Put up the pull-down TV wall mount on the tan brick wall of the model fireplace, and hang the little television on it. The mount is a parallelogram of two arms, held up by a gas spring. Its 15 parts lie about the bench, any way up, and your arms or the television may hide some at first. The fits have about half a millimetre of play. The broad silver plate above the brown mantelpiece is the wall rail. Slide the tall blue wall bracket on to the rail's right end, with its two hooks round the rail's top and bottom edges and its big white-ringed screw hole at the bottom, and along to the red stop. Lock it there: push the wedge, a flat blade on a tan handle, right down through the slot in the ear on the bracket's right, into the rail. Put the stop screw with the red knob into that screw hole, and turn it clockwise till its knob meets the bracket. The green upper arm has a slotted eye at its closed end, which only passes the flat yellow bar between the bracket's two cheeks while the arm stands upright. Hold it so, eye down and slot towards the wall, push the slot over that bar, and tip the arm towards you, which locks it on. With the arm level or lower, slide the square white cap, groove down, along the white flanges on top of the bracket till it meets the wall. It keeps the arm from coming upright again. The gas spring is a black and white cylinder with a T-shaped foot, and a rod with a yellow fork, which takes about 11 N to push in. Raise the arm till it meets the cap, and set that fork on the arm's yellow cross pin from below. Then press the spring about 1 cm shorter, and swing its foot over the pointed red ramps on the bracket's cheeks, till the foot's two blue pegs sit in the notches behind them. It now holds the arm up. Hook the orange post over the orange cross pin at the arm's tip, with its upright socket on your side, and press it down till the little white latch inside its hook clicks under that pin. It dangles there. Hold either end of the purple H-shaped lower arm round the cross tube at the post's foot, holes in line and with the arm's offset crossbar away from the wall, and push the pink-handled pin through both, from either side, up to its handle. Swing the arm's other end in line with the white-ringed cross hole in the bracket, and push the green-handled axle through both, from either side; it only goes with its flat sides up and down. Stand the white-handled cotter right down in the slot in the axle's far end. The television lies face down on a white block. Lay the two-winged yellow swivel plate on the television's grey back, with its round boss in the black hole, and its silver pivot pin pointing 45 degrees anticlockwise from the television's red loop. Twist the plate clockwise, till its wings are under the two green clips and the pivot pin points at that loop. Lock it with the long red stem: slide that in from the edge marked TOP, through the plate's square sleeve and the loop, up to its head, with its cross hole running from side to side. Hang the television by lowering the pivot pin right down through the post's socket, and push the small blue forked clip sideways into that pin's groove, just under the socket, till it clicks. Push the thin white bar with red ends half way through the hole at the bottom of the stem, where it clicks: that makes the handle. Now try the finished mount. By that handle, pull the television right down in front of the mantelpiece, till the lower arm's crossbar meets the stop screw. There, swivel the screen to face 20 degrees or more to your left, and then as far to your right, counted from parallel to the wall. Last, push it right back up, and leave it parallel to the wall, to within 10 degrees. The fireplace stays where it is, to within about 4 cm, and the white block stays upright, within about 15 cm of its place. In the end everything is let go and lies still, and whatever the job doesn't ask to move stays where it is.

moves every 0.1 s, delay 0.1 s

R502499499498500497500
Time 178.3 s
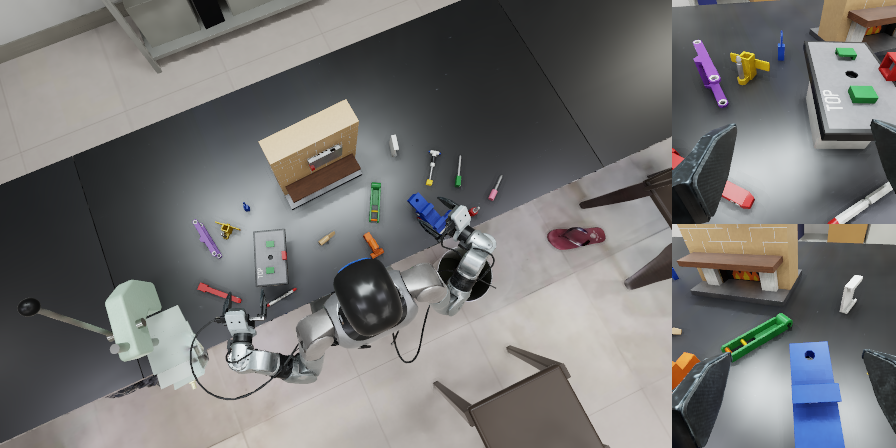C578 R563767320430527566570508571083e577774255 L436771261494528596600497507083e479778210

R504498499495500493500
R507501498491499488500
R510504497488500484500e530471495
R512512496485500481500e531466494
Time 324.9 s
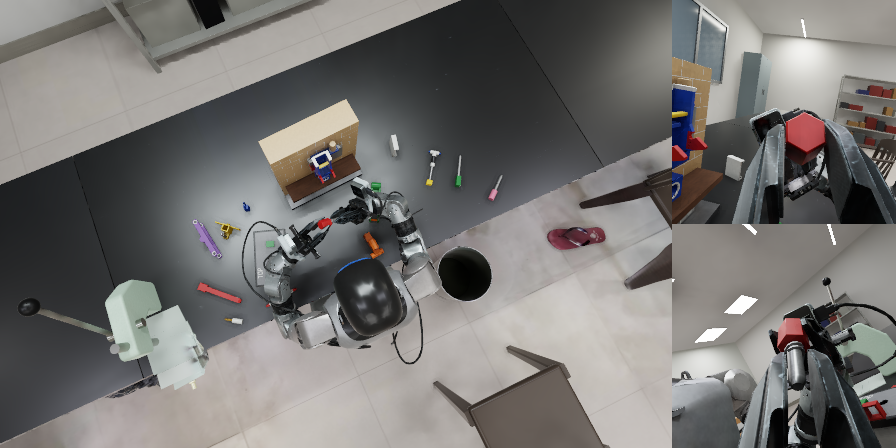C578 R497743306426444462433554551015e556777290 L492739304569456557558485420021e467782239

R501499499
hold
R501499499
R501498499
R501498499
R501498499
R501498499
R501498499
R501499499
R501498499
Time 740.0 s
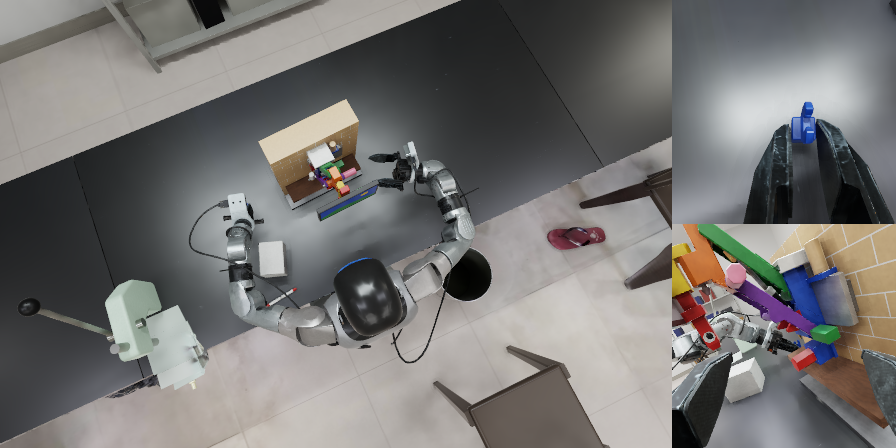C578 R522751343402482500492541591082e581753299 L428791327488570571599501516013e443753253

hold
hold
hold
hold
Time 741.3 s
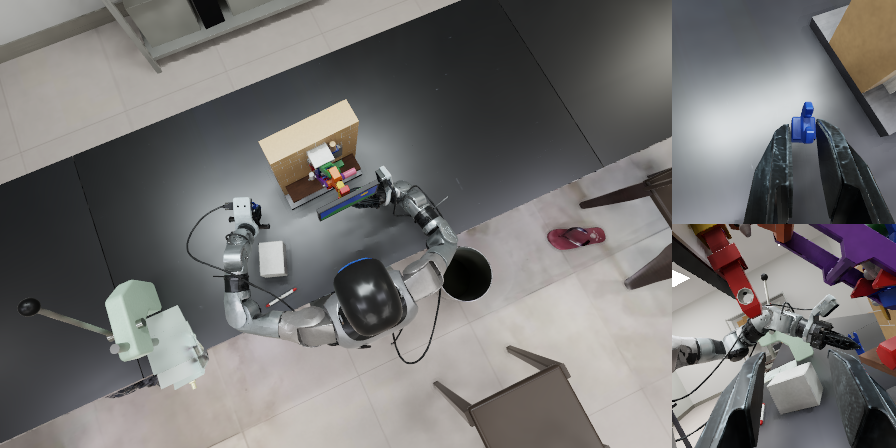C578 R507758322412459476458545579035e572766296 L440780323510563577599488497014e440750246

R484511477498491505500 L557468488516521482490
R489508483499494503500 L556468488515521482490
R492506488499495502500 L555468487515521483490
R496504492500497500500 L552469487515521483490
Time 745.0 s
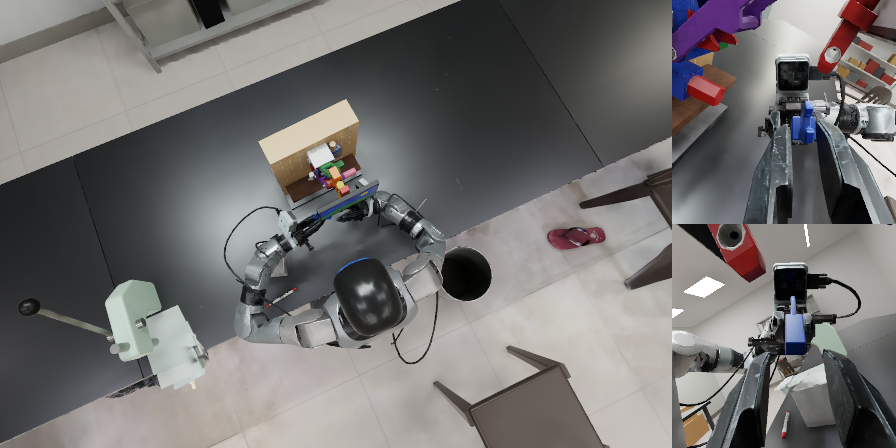C578 R496759312419452467445545570031e566770297 L490757312579503561556459428014e444760240

R494496498
R495496498
R495496498
R496497498
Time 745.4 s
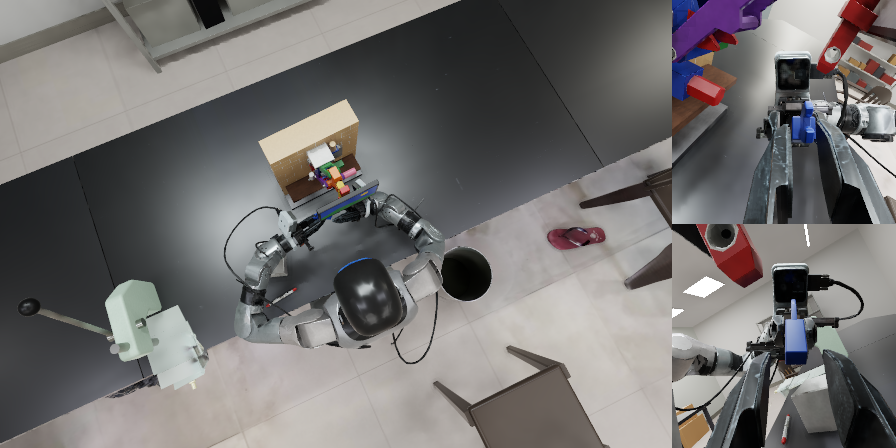C578 R494758312419452467445545570031e565770297 L490757312579503561556459428014e444760240

R496497498
R496497498
R497497498499500500475
R498498499499500500475
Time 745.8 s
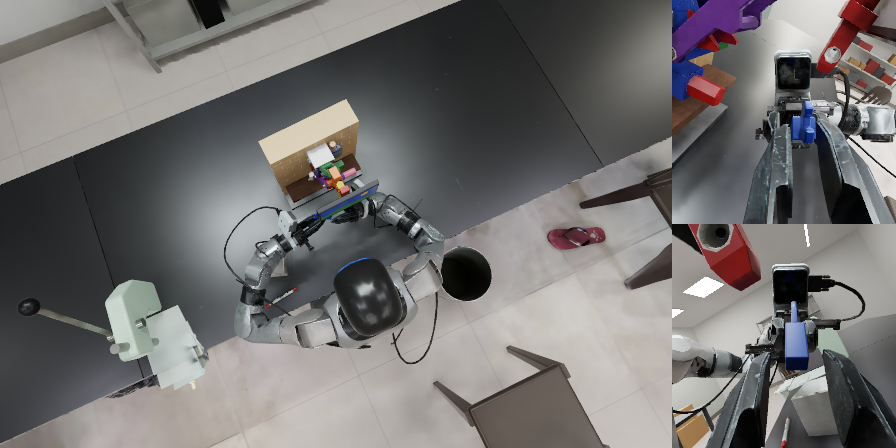C578 R493757311419452467445545570025e565770297 L490757312579503561556459428014e444760240

R499499499500499500487
R499499499500499500494
R499499499500499500494
R499499499500499500494
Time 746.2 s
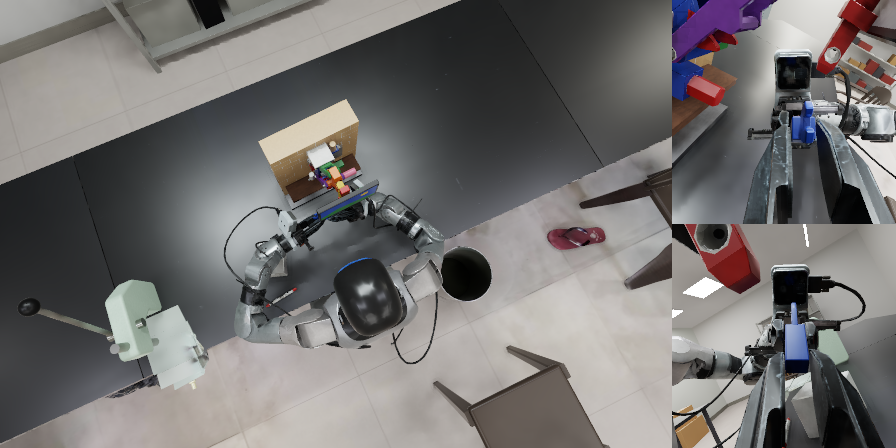C578 R493757311418452468445545570013e565770297 L490756312580503561556459428014e444760240

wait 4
L500500499
L500499499
L501499499500500500514
L501500499500500500512
L501499499501501500509
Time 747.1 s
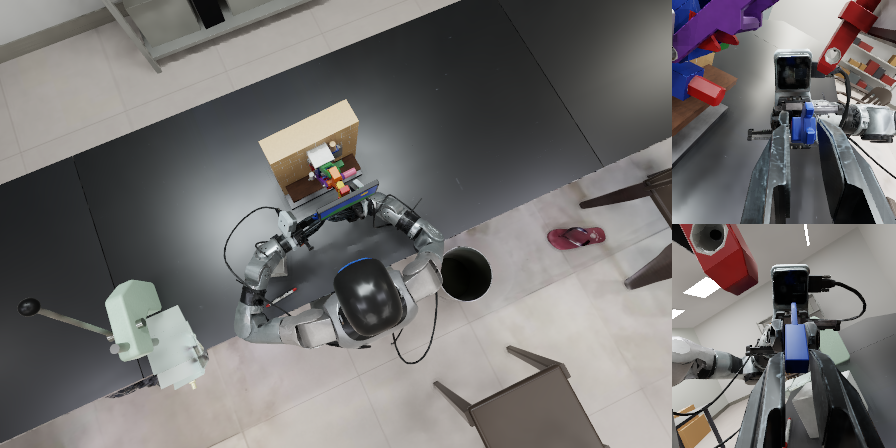C578 R493757311419452467445546569013e564770297 L490756312579503561556459428020e444760240

R501501502
R502501502
R501501502
R501501502
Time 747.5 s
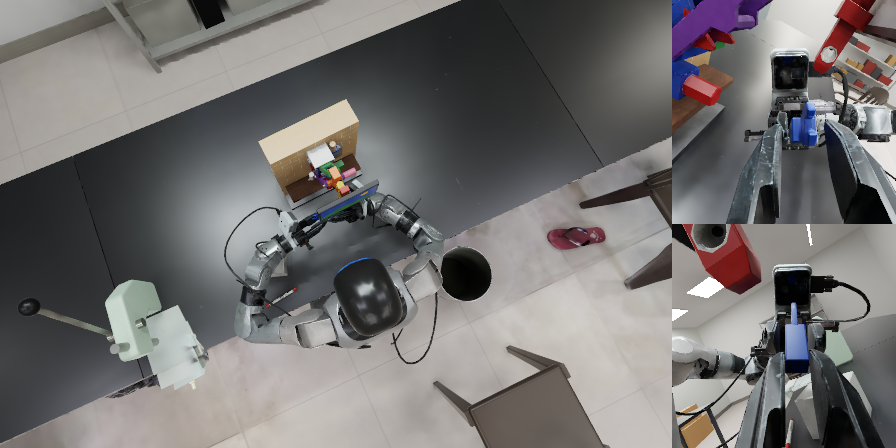C578 R493756310419452466444545569013e564770297 L490756311580502560555458428024e444760240

R501501502
R501501502
R501501502
R501501502
R501501502
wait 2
R506501506504504500490 L494504494
R512502511508508500490 L490507489
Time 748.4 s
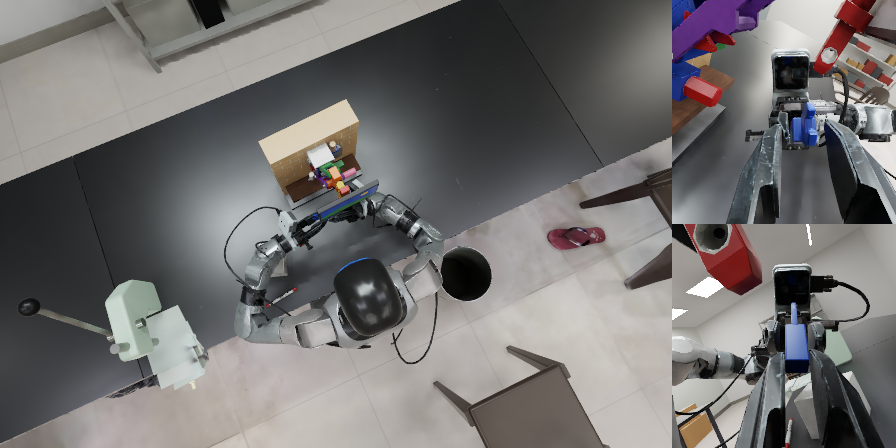C578 R493756311419452466444545570013e565770297 L490756311580502560555459428024e444760239

R521504516514513500490 L482508484501499500500
R527505518518515499490 L479504482504500500500
R531505517522518498490 L473492485511501498500
R533505516524519497490 L468481489517501496500
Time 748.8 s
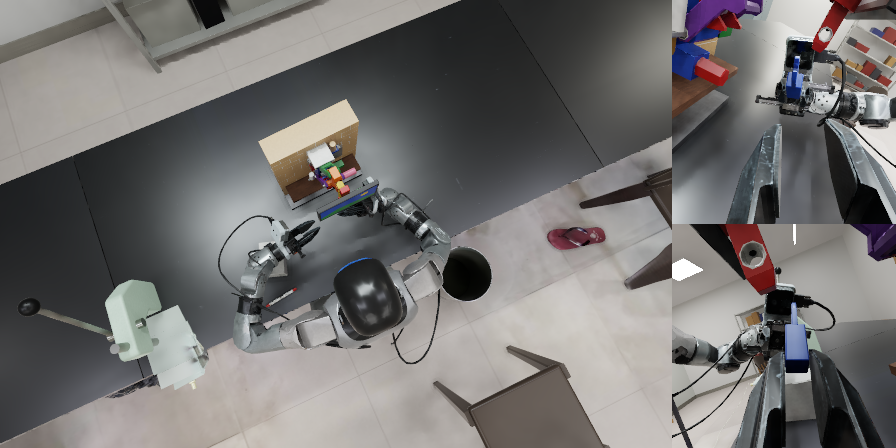C578 R502759317412460474460532586013e571768295 L482758305580499560555461426024e444759233

R533504515525519497490 L468474492523501495500
R532504516526519497490 L470472492525501494500
R530503515526519496490 L479474495524500495540
R530503515525520495490 L486476498522500496540
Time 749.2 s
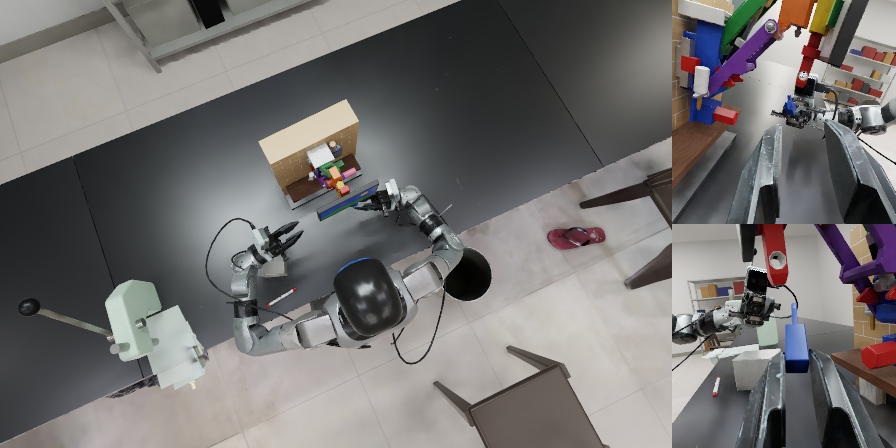C578 R512761321407469483479509597013e577766291 L473750303580478556551477417031e445761232

R528502515525519494490 L497480502519500497540
R526500516526519494490 L502484505516500498525
R524498517527518494490 L507490506512499499513
R524497517527517494490 L510494507509500500500
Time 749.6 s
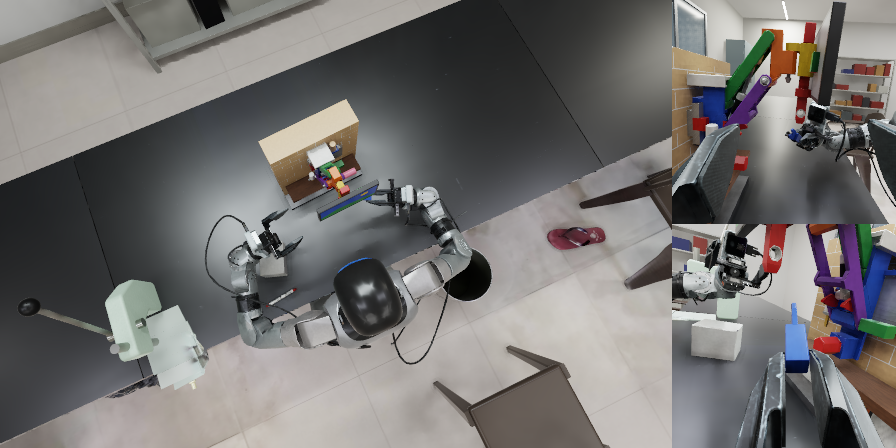C578 R521762326403478496500480598013e582765287 L472742304578462549551495414080e447765236

R523493516528515494490 L510497506506500500500
R523490517528514494490e506491503 L508499505504500500500
R522487516528512494490e505490506 L505501502
R520485515529511494490 L503502501
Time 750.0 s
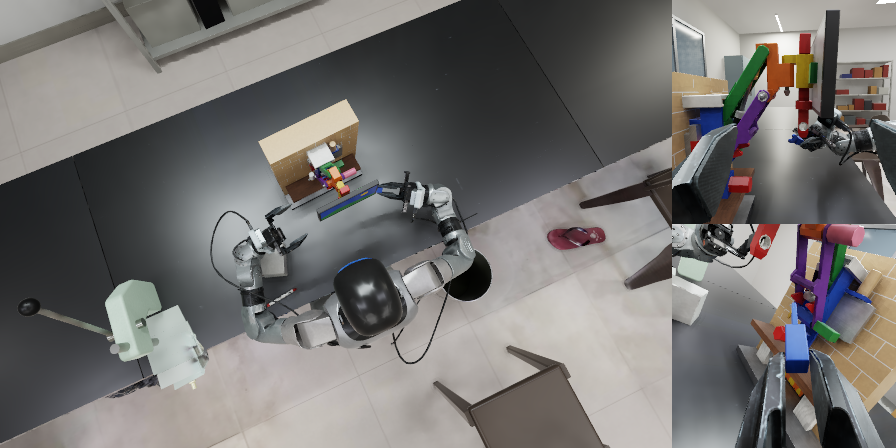C578 R528759331401484506514449585013e583763287 L475740306578457545551503414082e448767239

R518482512529509494490 L503502500
R517480511530507493490 L503502500
R513476508530505493490 L502502500
R510474506530504493490 L503502500
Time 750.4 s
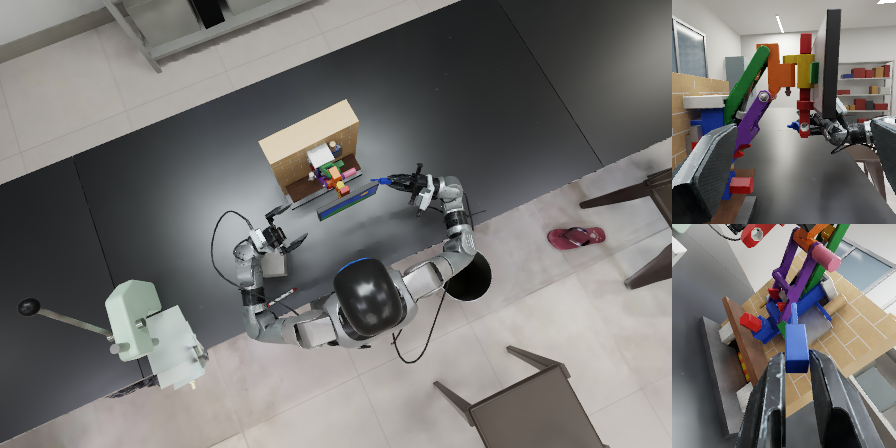C578 R533752335401487509516421560013e583760291 L475740306578457546552503415082e448768240

R504473502530502493490 L503502500
R500471499530500493490 L502502500
R494471495528497493490 L502501500
R489471492527495493490 L502502500
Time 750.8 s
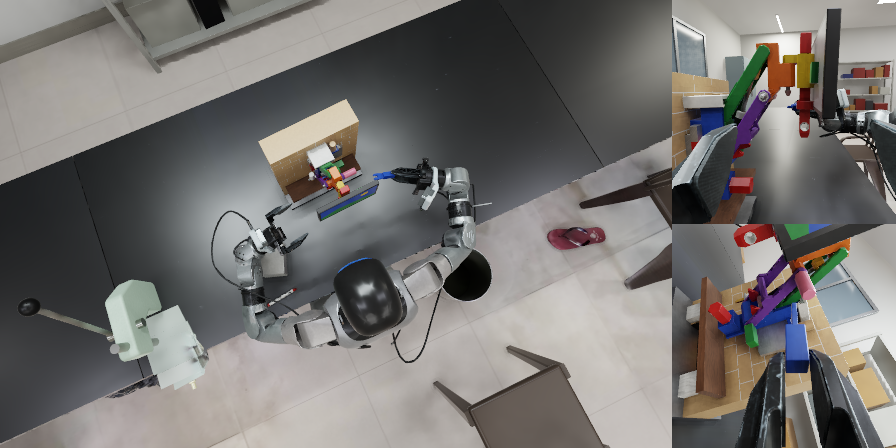C578 R534742335401492505510404526013e582756296 L475740306578457546552503414082e448768240

R477480492517489495490 L502502500
R468488493509484496490 L502502500
R467496496501483497490 L503502500
R470501498497485498490 L503502500
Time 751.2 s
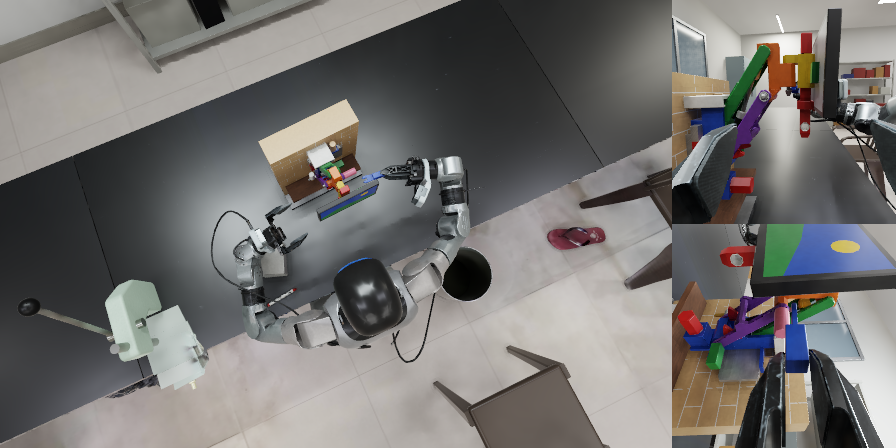C578 R525733332401497488503400503013e577752304 L475740307578457546552503415082e448768240

R478503497498490498490 L502501499
R483501496501494498490e492492507 L502500499
R489501496502498498490e500493503 L502500499
R491502497
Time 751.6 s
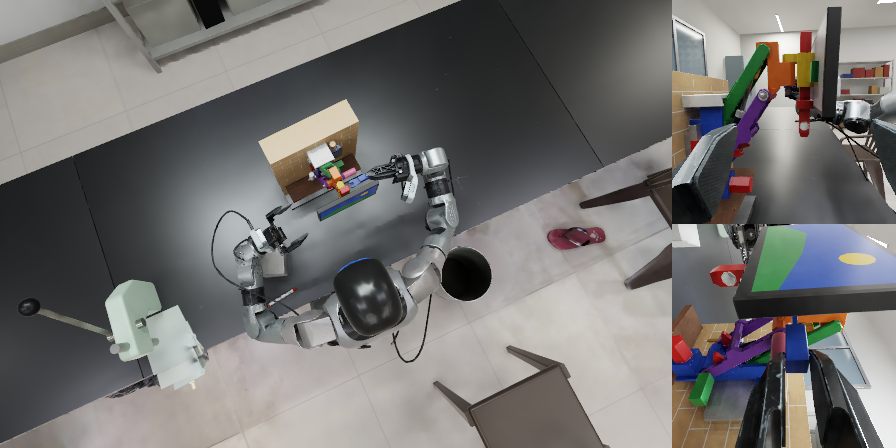C578 R517733330403498476501400503013e570750309 L475740307578457546552503414082e448768240

R495503499
R498502500
hold
hold
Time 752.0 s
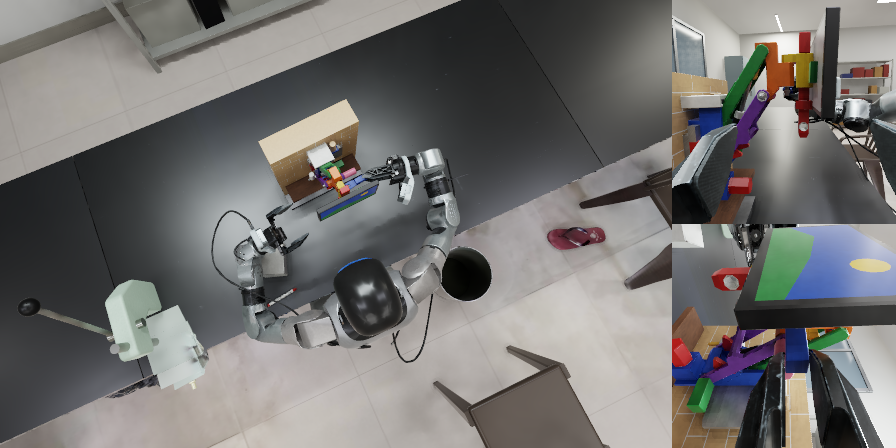C578 R515734329403500475500400502013e570749309 L475740306578457545551503414082e448768240

hold
R500499502
hold
hold
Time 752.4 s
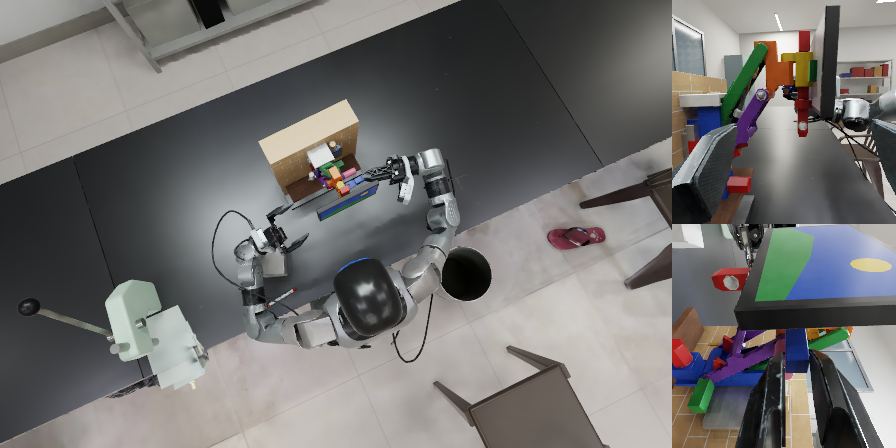C578 R515734329403500475500400502013e570750309 L475741306578458545551503414082e448768240

R500500501499501500490
R499500501498501500490
hold
R500499500498501500490
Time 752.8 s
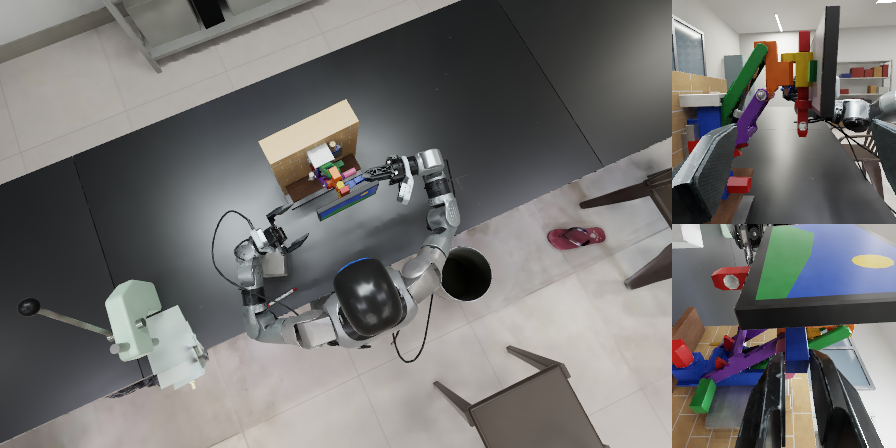C578 R515734330403499476500400504013e571750308 L475741306578457545551503414082e448768240

hold
hold
hold
hold
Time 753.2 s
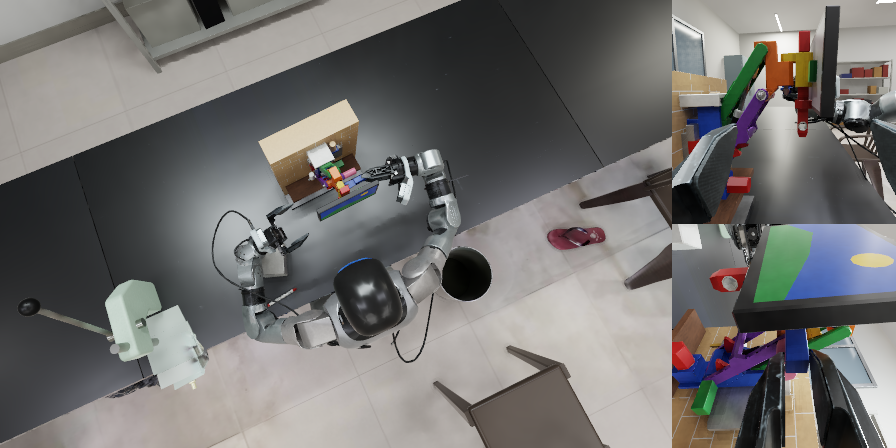C578 R515734330403499477500400506013e571750308 L475741306578457545551503414082e448768240

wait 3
R498500499
R497500498501500500490
R497501498
R496500498
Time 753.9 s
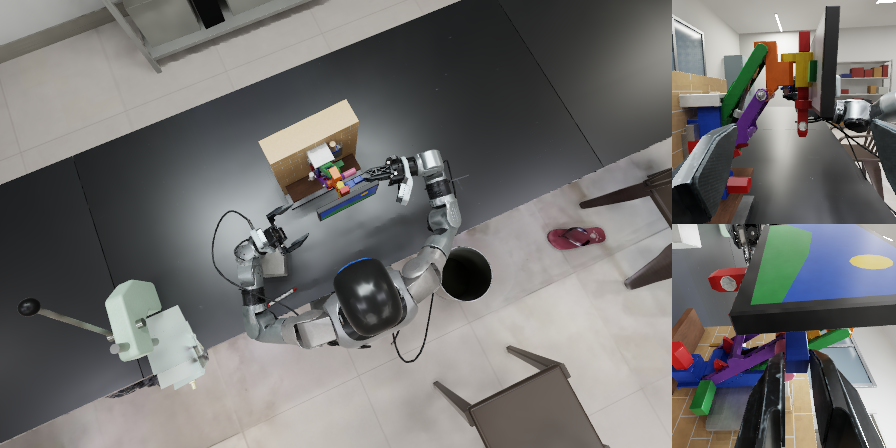C578 R514734329403499477499400505013e571750308 L475741306578457545551503414082e448768240

R495500498
R495499497
R495499497
R495500497
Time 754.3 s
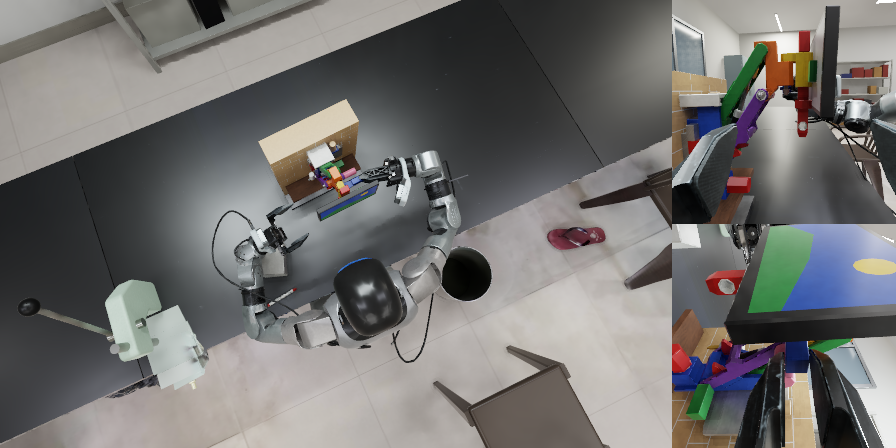C578 R513734329403500477499400504013e571751308 L475741306578457545551503414082e448768240

R495500497
R495500497
R494500497
R494499497
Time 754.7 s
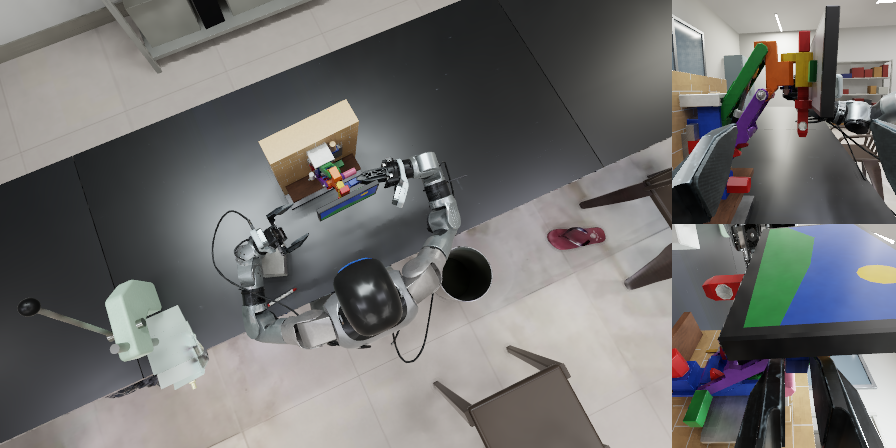C578 R511734328403500477499400504013e571751307 L475741306578457545551503414082e448768239

R495500497
R495500497
R494500497
R496500498
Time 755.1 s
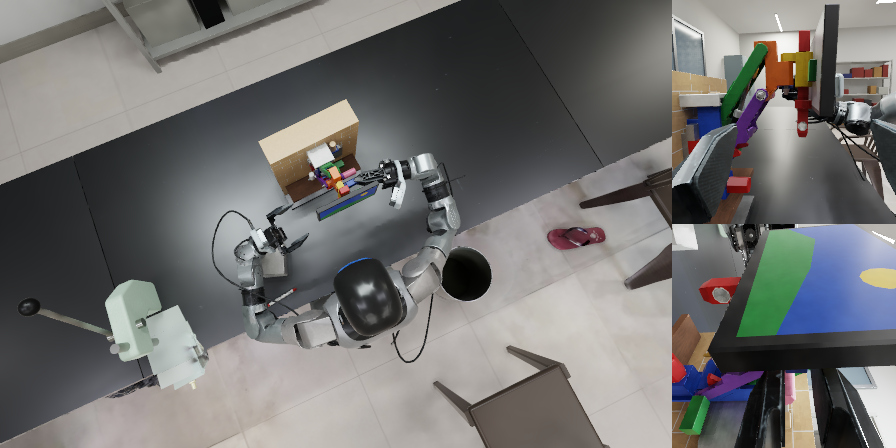C578 R510734327403500477499400505013e571752307 L475741306578457545551503414082e448768239

R498500499
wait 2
R499500499
R499499499
R499499499500500500514
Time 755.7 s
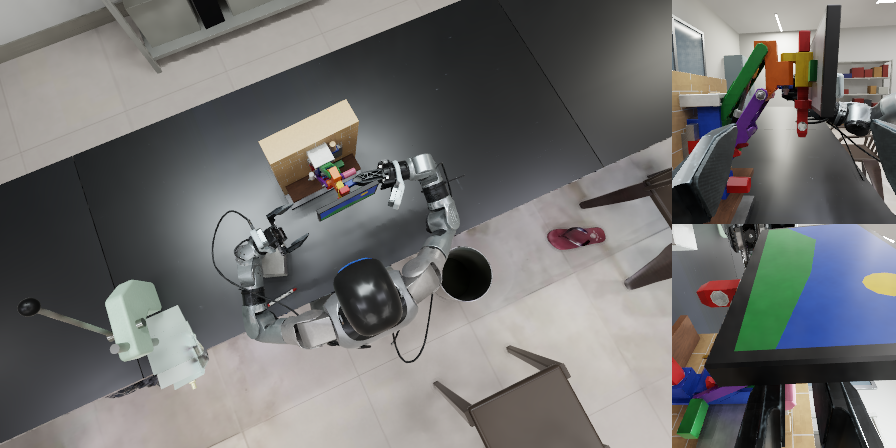C578 R509734327403500477499400505013e571752307 L475741306578457545551503414082e448768239

R499499499500500500512
R499499499500500500508
hold
hold
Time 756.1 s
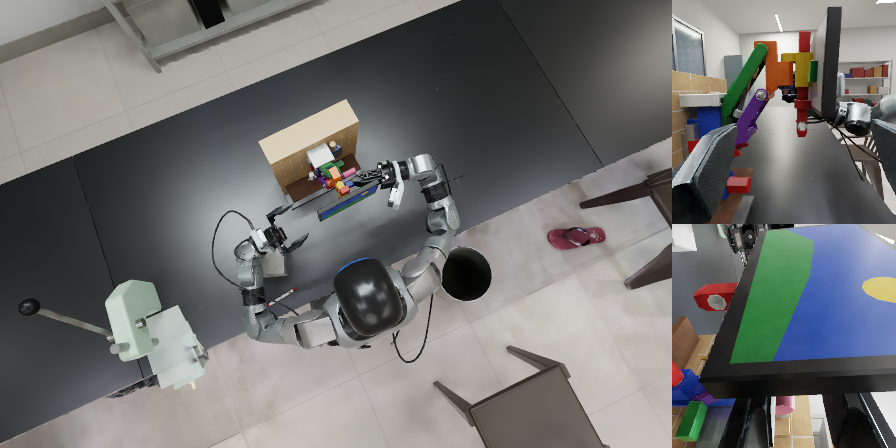C578 R509733326403500477499400505023e571752307 L475741306578457545551503414082e448768239

hold
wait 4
R508499506
R516497511501500500500
R523504515498499500500
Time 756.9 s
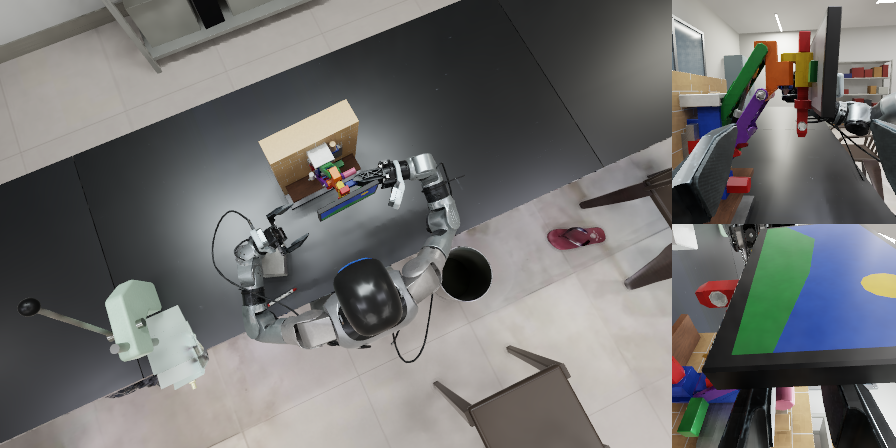C578 R510733328403500478499400504023e571752307 L475741306578457545551503414082e448768239

R524513515495498500500
R513531507489497497500
R501543499485496494500
R492555490481498488500
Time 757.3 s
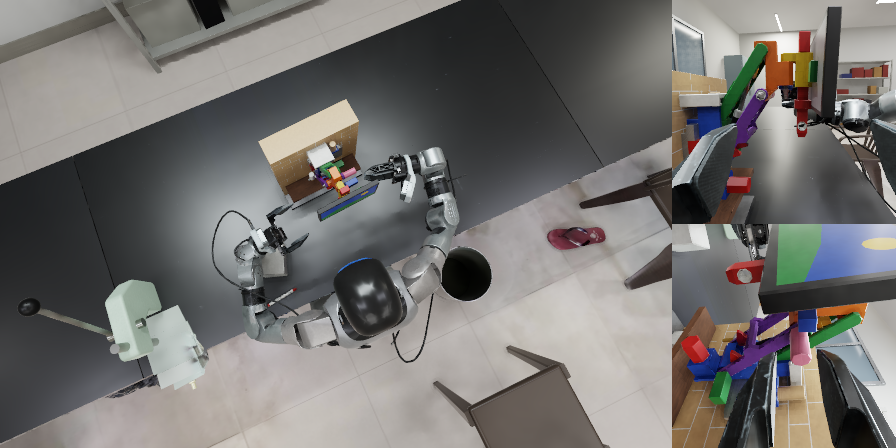C578 R517739331403501476496401512023e570751308 L475741306578457545551503414082e448768239

R489558487479500484500
R483553478477503481505
R477543471477505482505e528502478
R472537464476506483500e528498478
